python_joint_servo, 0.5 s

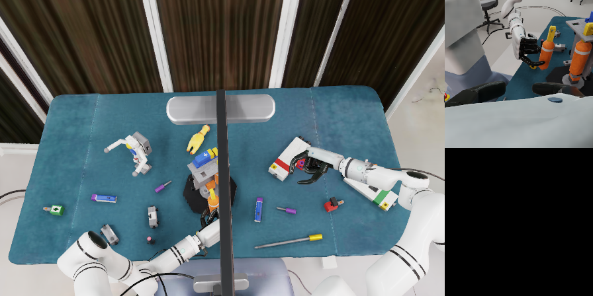R joints 42 -51 8 -67 -136 57 104, 393 -239 261, -41 84 -36, 91 40 -11, 32, tips -10 97 122, -26 122 149, -24 69 86, -40 74 74, -55 78 62. L joints -52 -107 7 -82 -94 -70 -70, 365 6 116, 91 2 -41, 4 -100 5, 36, tips -12 92 124, 3 125 151, 10 72 83, 28 75 80, 45 79 71. Camera -43 0 1238, 49 -2 -87, -6 -100 -1
right.servo_j([0.736, -0.896, 0.146, -1.173, -2.367, 0.986, 1.818])
right.gripper.move(0.032)
right.move_thumb(-0.010, 0.097, 0.122)
right.move_index(-0.026, 0.122, 0.149)
right.move_middle(-0.024, 0.069, 0.086)
right.move_ring(-0.040, 0.074, 0.074)
right.move_little(-0.055, 0.078, 0.062)
left.servo_j([-0.899, -1.859, 0.121, -1.431, -1.646, -1.219, -1.218])
left.gripper.move(0.036)
left.move_thumb(-0.012, 0.092, 0.124)
left.move_index(0.003, 0.125, 0.151)
left.move_middle(0.010, 0.072, 0.083)
left.move_ring(0.028, 0.075, 0.080)
left.move_little(0.045, 0.079, 0.071)

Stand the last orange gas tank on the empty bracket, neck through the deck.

right.servo_j([0.749, -0.885, 0.096, -1.181, -2.326, 0.980, 1.798])
right.gripper.move(0.039)
left.servo_j([-0.889, -1.919, 0.015, -1.426, -1.802, -1.182, -1.143])
left.gripper.move(0.000)
